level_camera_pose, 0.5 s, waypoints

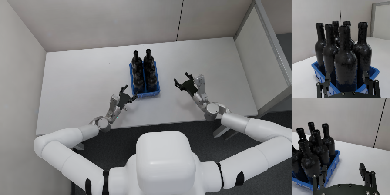R 174 979 547, -48 18 86, 87 0 49, 69. L -111 1068 518, 54 1 84, 84 0 -54, 70. Camera 1222, -2 91 40, 100 2 0
R544745387452518586587500549069 L472767379554501584584500446070

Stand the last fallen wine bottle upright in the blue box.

R544745387451518586587500549070 L469758377554500584584500446070
